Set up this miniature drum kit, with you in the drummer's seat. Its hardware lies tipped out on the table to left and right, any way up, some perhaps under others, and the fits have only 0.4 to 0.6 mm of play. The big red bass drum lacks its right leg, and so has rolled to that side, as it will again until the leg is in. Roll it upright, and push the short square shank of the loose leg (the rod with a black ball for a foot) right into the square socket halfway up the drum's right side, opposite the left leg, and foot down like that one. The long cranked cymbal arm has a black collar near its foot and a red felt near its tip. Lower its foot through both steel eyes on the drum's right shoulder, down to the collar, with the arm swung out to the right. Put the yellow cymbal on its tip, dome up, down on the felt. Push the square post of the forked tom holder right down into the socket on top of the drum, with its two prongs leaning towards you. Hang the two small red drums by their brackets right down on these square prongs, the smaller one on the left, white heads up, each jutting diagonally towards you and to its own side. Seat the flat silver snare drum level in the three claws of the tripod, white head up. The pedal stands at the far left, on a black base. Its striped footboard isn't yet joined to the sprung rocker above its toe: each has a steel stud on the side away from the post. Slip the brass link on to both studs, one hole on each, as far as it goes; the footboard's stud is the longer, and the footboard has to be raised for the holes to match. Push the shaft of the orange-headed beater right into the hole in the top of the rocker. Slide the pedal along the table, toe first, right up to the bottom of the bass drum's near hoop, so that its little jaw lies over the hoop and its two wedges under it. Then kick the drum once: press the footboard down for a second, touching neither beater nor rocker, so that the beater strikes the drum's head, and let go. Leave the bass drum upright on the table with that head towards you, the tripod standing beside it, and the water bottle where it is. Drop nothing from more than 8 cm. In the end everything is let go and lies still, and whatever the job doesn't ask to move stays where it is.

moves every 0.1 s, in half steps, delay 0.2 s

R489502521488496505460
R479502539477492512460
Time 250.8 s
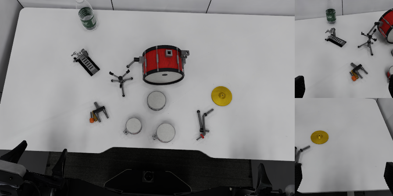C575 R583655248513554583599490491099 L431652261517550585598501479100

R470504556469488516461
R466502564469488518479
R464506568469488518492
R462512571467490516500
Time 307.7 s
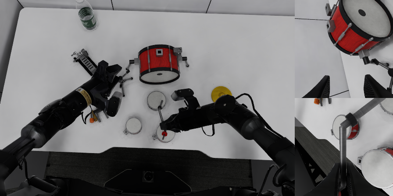C575 R509687280430571493566569531006 L475670318557548567475587458039

L556520440512546505500
L554520438512546505500
L552520433512548503500
L549520427512548503500
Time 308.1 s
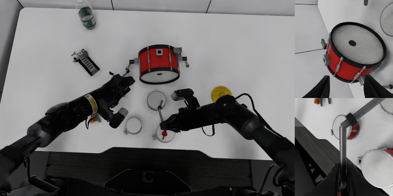C575 R509687280430571493566569531006 L485673310571547553462588473039

L543518427510546501500
L536514434508540499500
L528512442506532500500
L518506463504520500500
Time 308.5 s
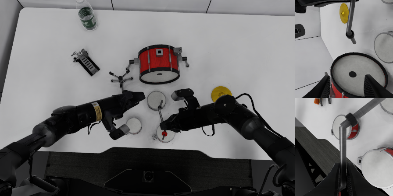C575 R509687280430571493566569531006 L492677299582545536456589490039

L514506469502516498500
L512506471502516498500
L512506469502516498500
L510504471502514500500
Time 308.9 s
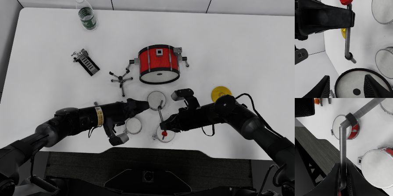C575 R509687280430571493566569531006 L495678293586544527455589498039

L508504473500512500500
L508504475500512500500
L509504477500512498500
L509504477500510498500
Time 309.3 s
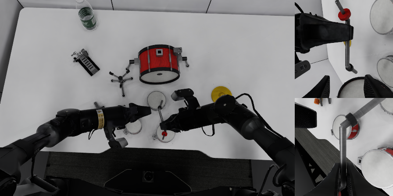C575 R509687280430571493566569531006 L496679289588543521456590502039

L505504482500508500500
L503502488
L504502494
L504500494
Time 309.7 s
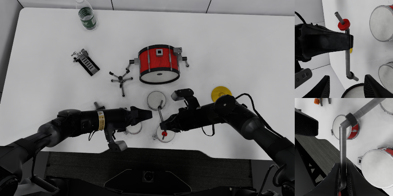C575 R509687280430571493566569531006 L497679287589542517457590505039

L502500496
hold
hold
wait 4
L514508503500500500483
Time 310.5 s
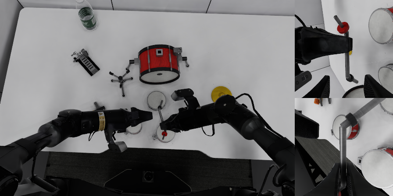C575 R509687280430571493566569531006 L498679286589543516456590505039

L528516506500500500483
L539520512500498500492
L537516520
L527510522504494500500
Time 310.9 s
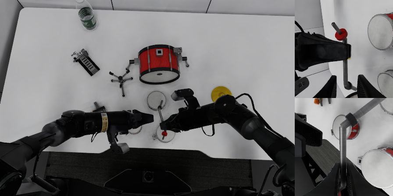C575 R509687280430571493566569531006 L500682284589543513456590504023

L522508523504494502500
L519508521504494502500
L519508521504494502500
L517506519
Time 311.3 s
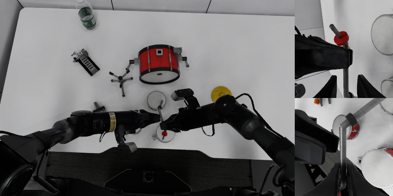C575 R509687280430571493566569531006 L505684285589543513457590504023

L515506519
L515506519
L515506519
L513504517
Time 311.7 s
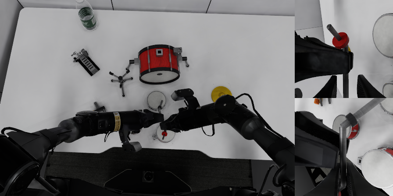C575 R509687280430571493566569531006 L508685286589543514456590504023

L507502516
L503500516
L501498516
L501498516
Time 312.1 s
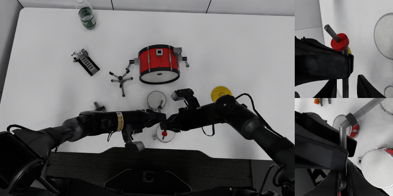C575 R509687280430571493566569531006 L509686286589543514456590504023

L501498514
L501500512
L501500508
hold
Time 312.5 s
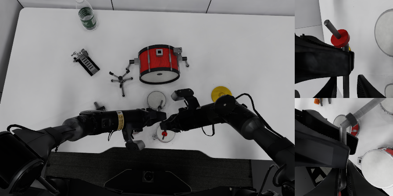C575 R509687280430571493566569531006 L510686287589543516456590504023

hold
hold
L500500500498500500477
L500500500498500500477
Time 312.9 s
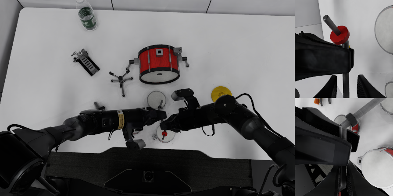C575 R509687280430571493566569531006 L510686288589543516456590504023

L498500500498500500492
L498502500500500500494
L498502500500500500494
L498500500500500500494
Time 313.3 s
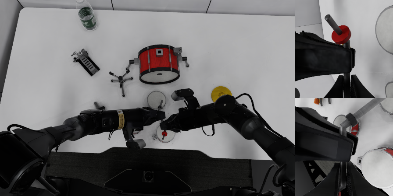C575 R509687280430571493566569531006 L510686288589543516456590504007

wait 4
R500500500500500500514
R500500498500500500513
R500500498500500500509
hold
hold
hold
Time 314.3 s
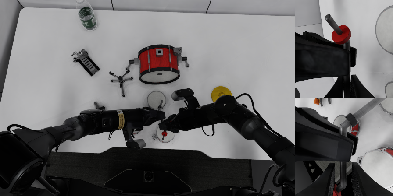C575 R509687280429571493566569531018 L510686288589543516456590504007

R524482502
R546462505502500498500
R544466503
R555466506505502490500
R563464510507504486500
R551472509505504488500
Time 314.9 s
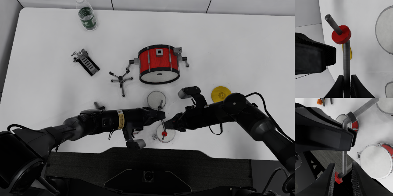C575 R514682280429571493565569532018 L510686288589543516456590504007

R553478511509506483500 L493482522500488500494
R559480512513508479500 L487464547502476498494
R557480514513510479500 L485458553502472498494
R563478518517512477500 L484444563500464494494
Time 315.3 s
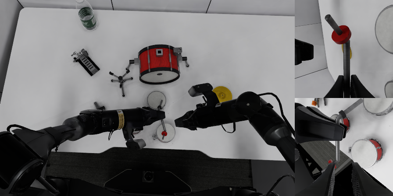C575 R522677282434575498571562534018 L509686289588544518455589503007

R570478522518514475500 L482432569499460492494
R559480520517514479500 L486438561499466492494
R566478522519516477500 L486438565495466492494
R572472523520518475500 L488438569493462490494
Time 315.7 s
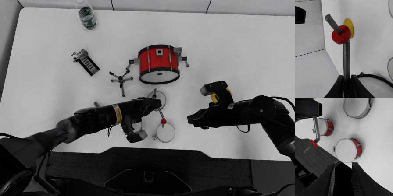C575 R531673284444582509579550535018 L506679298584543534456589496007

R560476522517516479500 L490448557493468490494
R564472522519518479500 L496450560491468489494
R572466521523522476500 L502450568487466487494
R559472520519518481500 L504458556489472489494
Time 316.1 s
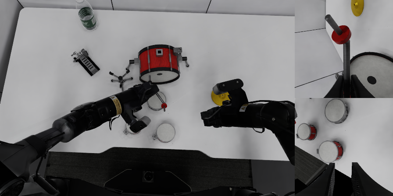C575 R540669286455587520587538533018 L504672308577543547459590486007

R564468522521520481500 L508464556485472487494
R570460524523524480500 L510470559481470485494
R559466520521520485500 L509474548485476487494
R563460520523522482500 L509472548483474485494
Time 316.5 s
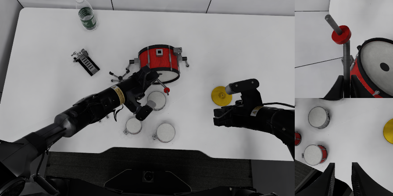C575 R549664287466589531592525529018 L504667317571542556467591475007

R569454520527524480500 L511470547479472483494
R557460520523520484500 L513474539483476485494
R563454520525522484500 L512472537481476483494
R567448518527524482500 L514472537477476483494
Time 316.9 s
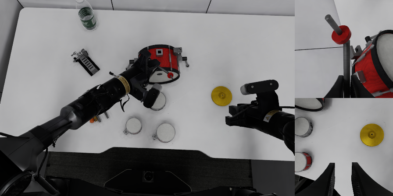C575 R559658288478587543597514521018 L505664325565543563477590462007

R557454516525522486500 L514474529481480485494
R539468516517514491500 L516474527477480481494
R521482515512508495500 L520472529475478480494
R511488513508504497500 L526470528468476476494
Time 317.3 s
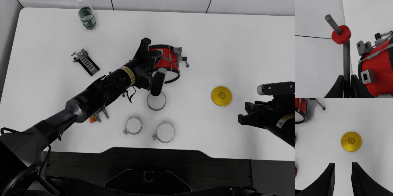C575 R567652289490584553599505512018 L506661331560546566488586451007

R509488513508504497500 L528468524466476474494
R509488513508504497500 L535472518464478472494
R509488513508504497500 L541476515462480472494
R505490512506502500500 L555486520462482472494
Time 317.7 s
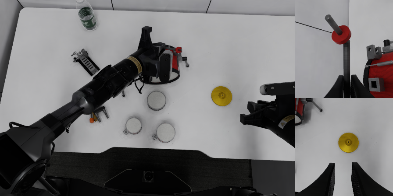C575 R568652289491583554599504511018 L509658337556550566505578437007

R503494508 L566496526460484471494
R502498504 L570506526462486472494
L563510520468490476494
L555508514475492480494
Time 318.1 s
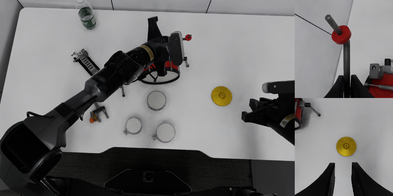C575 R569650291492582557599503510018 L517658342556556562522562425007

L538498506483496487494
L532496502487498489494
L528496500489498489494
L528498500491498489494
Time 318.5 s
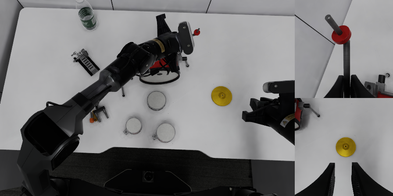C575 R569650291492582557600503509018 L524662345557559557530550418007

L528500500491498489494
L524494498493498490494
L520494497495500492494
L516494495495500492494
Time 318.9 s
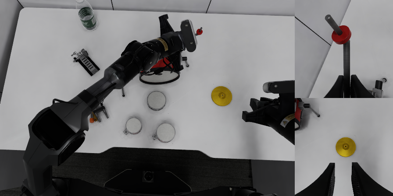C575 R569650291492582557600503510018 L526665346558560555532545417007

L516498497497500492494
L514496497498500494494
L512490497
L512486497
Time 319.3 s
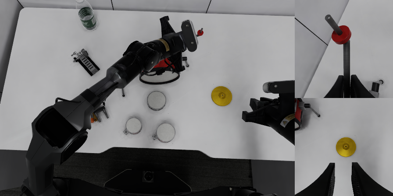C575 R569650291492582557599503510018 L528667346558561554533542416007

L512486497
L512486497
L512486497
L510486497
L506488500
L504490500
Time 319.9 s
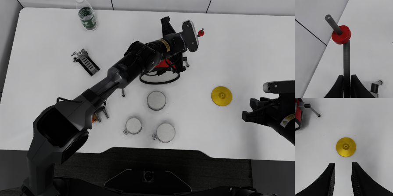C575 R569650291492582557599503510018 L528667346559561553534542416007

L502494500
hold
hold
hold
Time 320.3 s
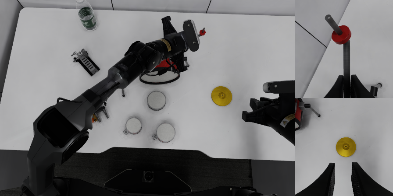C575 R569650291492582557599503510018 L529666345560560553534541415007

R516500527508504493500
R530498554515508489500
R541496574521512485500
R534498556515510487500
R532496558517508487500
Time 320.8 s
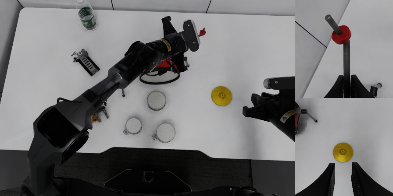C575 R571650296496579561600499508018 L529666345560560553534541415007

R534494566519506487500
R537492580523506484500
R534492586527504482500
R530490590529500484500
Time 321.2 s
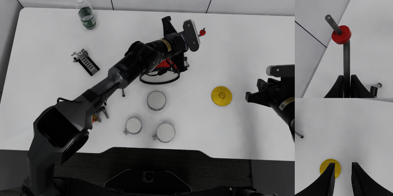C575 R576650306504573569600492503018 L529666345560560553534541415007

R526488589529498484500
R516492589529492486500
R506492590529488488500
R499492580527486488500
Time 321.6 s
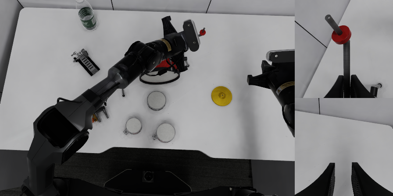C575 R581651320510562578598483501018 L529666345560560553534541416007

R487498579526480492500
R477504580526474494500
R478502564522478495500
R468510556520474499500
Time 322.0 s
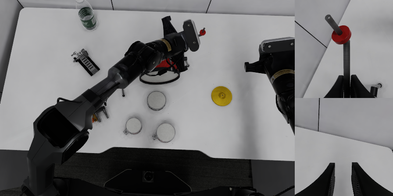C575 R581652334506550586597477507018 L529666345560560553534541416007

R457518555518468501500
R465512540512472503500
R454520531510468505500
R446528528508464507500
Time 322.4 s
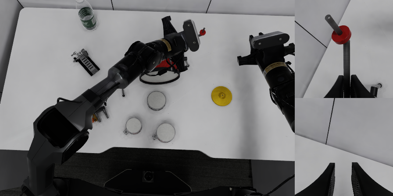C575 R576656343493542591595474519018 L529666345560560553534541416007

R435540522507458512500
R431546514505456514500
R430548501501456516500
R431546492499458518500
